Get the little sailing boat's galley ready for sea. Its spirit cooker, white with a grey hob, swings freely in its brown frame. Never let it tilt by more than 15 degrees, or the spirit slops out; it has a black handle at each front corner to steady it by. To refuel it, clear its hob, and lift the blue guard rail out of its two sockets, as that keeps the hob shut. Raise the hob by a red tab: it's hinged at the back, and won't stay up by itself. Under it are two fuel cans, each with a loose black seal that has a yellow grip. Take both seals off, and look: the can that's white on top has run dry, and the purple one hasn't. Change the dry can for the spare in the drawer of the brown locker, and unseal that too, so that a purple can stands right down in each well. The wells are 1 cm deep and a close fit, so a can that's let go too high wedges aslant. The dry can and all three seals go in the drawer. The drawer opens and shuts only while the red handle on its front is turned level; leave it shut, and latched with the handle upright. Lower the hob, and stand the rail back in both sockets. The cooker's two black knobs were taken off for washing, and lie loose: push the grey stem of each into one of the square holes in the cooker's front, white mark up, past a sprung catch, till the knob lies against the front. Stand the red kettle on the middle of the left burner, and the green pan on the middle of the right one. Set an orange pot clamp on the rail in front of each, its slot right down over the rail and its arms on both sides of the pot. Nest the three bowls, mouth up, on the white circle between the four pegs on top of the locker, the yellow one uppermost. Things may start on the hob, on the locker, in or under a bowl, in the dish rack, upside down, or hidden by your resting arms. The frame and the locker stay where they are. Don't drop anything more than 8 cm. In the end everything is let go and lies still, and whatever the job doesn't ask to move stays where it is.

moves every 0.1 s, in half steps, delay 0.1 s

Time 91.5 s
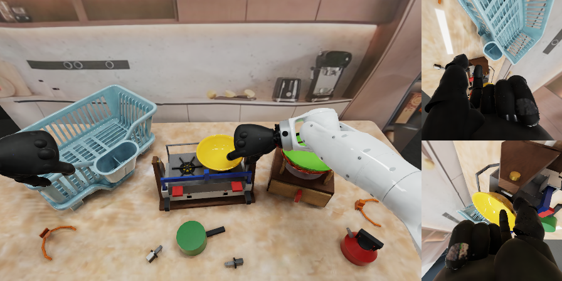C544 R519630362480598505594520474031e587577278 L409603326501600500565500576024e371559220

R494502501502498501471
R496500499
R497502498
R497504498
R498504499
R498482499
R498460499
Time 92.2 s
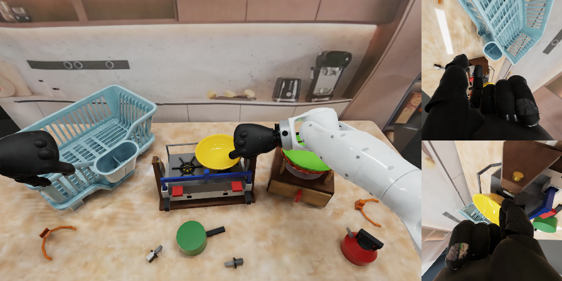C544 R518630362480598505594521474002e587576278 L409603326501600500565500576024e371559220

R500428500
R501404506
R501434506
R497470505e509482504
R500494500e506488502
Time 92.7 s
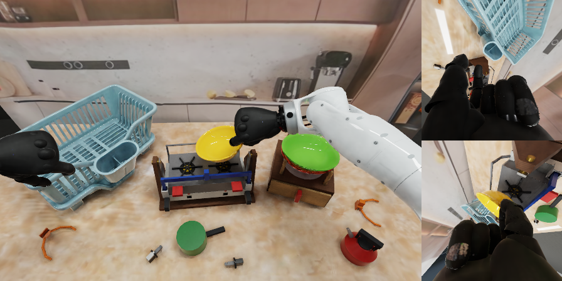C544 R518616362479598505594521474000e590573278 L409603326501600500565500576024e371559220

R503496502
R501494503
R501494503
R501494503
R499496502
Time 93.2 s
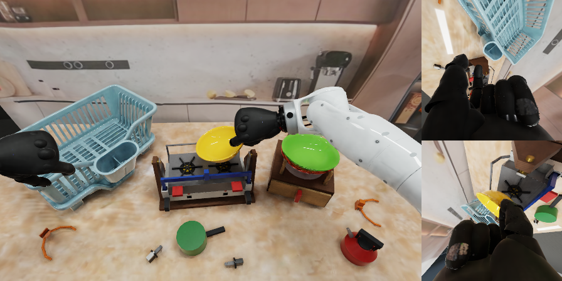C544 R518616362480598505595521475000e591572277 L409603326501600500565500576024e371559220

hold
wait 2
R531494501502508501500 L508514496504510501500
R560488499501514503500 L515528488510518499500
R573490498501516503500 L518536483508520498500
R567492496503514502500 L518536483508522498500
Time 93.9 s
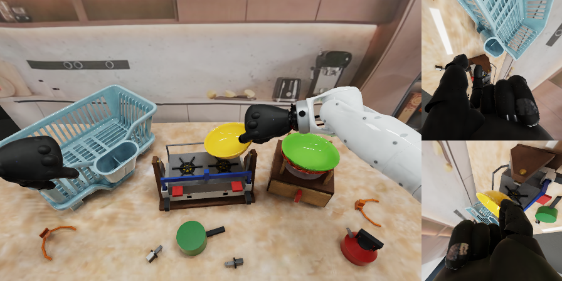C544 R528613363478597508592523467000e596570273 L412607325501600506574495568024e371559219

R567492496503514502500e542478465 L517536485511522498500
R567492496501516503500e539476466 L515536484510520499500
R571498494502516501500 L517534482510520499500
R568498495503514502500 L519534482510522499500
R568500495501514503500 L518534483508522498500
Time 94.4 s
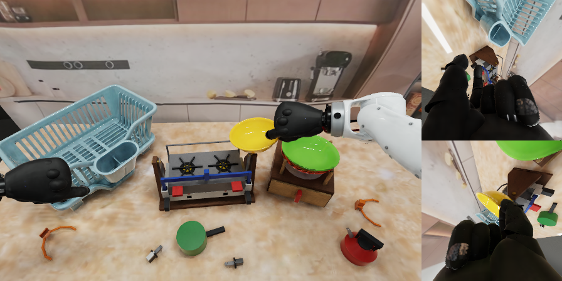C544 R546611362477596514586526456000e605567264 L417615321504598517586488550024e371558220

R565502495501516503500 L518534483508522498500
R568506495502516504500 L518534483509522501500
R568508495502516504500 L519534482509522501500
R568512495501518503500 L519532482510522499500
R571516494501518503500 L518534483510522499500
